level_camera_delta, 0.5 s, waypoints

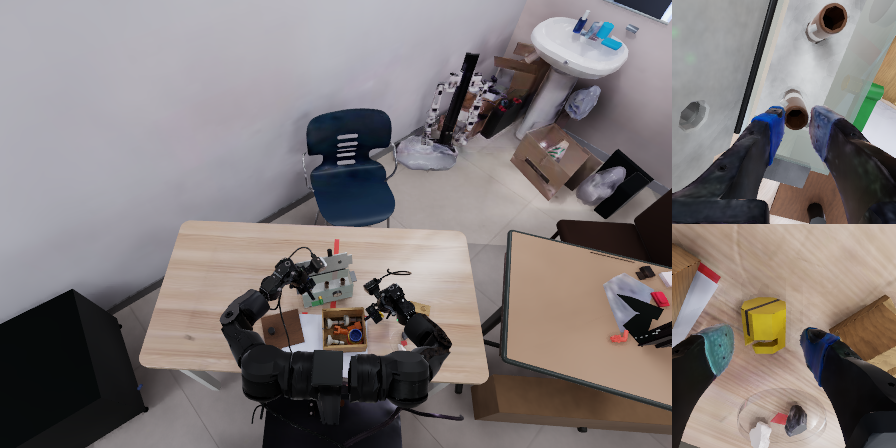R 164 1286 452, -9 99 5, 81 4 58, 43. L -86 1202 524, 29 94 17, 53 -1 -85, 16. Camera 1321, 0 84 54, 100 -1 0

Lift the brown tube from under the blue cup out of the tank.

R502515497499500499457 L498453502501500499484
